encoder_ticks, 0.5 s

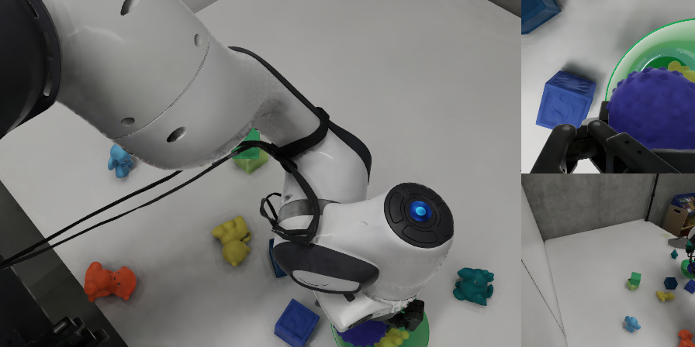R joints 19 49 -37 -114 52 146 97, 538 -205 89, 0 -1 -100, 50 -87 0, 80. Camera 283 -246 831, 38 38 -84, 71 -70 0
2260,2610,1627,748,2644,3704,3149,80

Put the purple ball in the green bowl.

2250,2615,1632,762,2642,3698,3152,40
